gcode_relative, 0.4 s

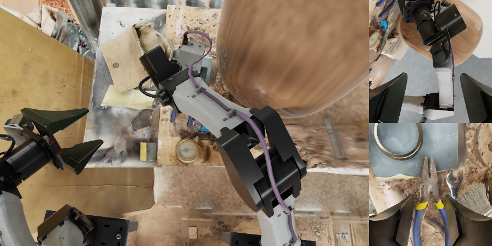R 404 16 27, 61 -21 -76, -23 -97 9, 46. L 204 202 227, 78 -52 -33, 50 21 84, 78. Camera 55 1 778, 32 2 -95, 11 -99 1

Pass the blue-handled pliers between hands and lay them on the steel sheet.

T1 G91 G1 X0.1 Y0.1 Z-3.0 A0.1 B0.0 C0.8 S45.6
T2 G91 G1 X0.0 Y0.0 Z0.0 A0.0 B0.0 C0.0 S78.3
